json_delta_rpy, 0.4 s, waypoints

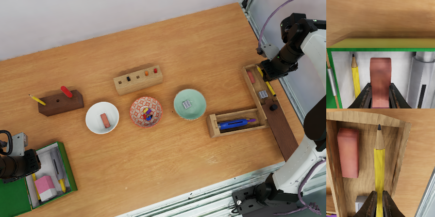R 364 -458 79, -4 1 -100, 6 -100 -1, 8. L 311 387 50, 12 1 -99, 13 -99 0, 18. Camera 153 -3 759, 29 -9 -95, -29 -96 0

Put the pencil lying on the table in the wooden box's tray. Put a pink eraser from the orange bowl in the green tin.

{"right": {"position": {"x": -4.9, "y": 6.1, "z": -17.0}, "rotation": {"roll": -0.3, "pitch": 0.7, "yaw": 1.0}, "grip": 0.00}, "left": {"position": {"x": -4.5, "y": -0.7, "z": -26.5}, "rotation": {"roll": -0.5, "pitch": 0.9, "yaw": 0.0}, "grip": 0.11}}
